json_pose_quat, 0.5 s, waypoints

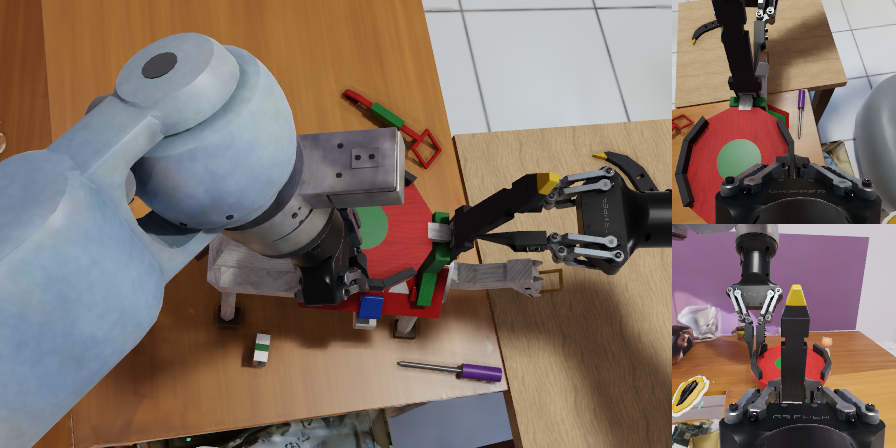R 518 -27 257, 9 96 -25, 100 -9 0, 26. L 471 86 237, -4 -45 -89, -100 9 -1, 7. Camera 294 213 872, 34 -16 -93, -6 -99 14
{"right": {"position": [0.518, -0.027, 0.257], "rotation": [0.412, -0.584, -0.535, -0.451], "gripper": 0.026}, "left": {"position": [0.471, 0.086, 0.237], "rotation": [0.168, 0.655, -0.720, 0.157], "gripper": 0.007}}

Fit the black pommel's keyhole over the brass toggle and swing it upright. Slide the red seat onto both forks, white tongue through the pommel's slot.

{"right": {"rotation": [0.411, -0.585, -0.534, -0.450], "gripper": 0.000}, "left": {"position": [0.469, 0.075, 0.236], "rotation": [0.168, 0.654, -0.721, 0.157], "gripper": 0.000}}
